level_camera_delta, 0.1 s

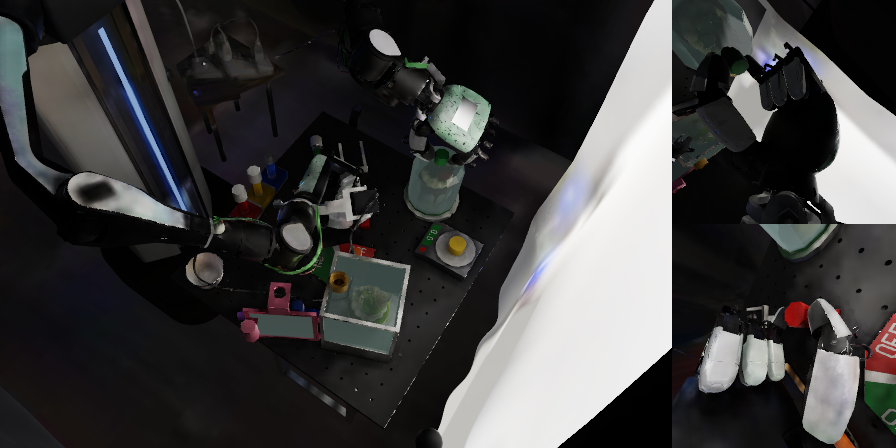R 52 867 544, 50 86 8, 16 0 -99, 27, tips 42 99 67, 44 46 73, 24 75 5, 38 75 -8, 53 71 -22. L 187 768 573, -9 97 -25, 94 0 -34, 23, tips 22 -97 74, 22 -47 76, 16 -73 12, 32 -74 0, 49 -73 -10. Camera 902, 0 87 50, 100 0 0

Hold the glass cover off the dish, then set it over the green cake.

R496488499500502500473t500500500 L500496501500500500477
